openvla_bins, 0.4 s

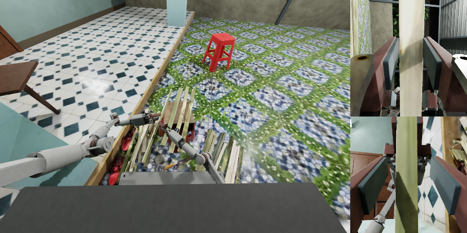R -87 58 750, -65 -46 61, 24 63 73, 45. L -104 0 802, 97 -17 -16, -23 -64 -73, 25. Base. Camera 1094, 2 -62 -79

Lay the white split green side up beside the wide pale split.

124 128 131 127 128 128 150 128 127 128 128 128 127 25 128 128 128
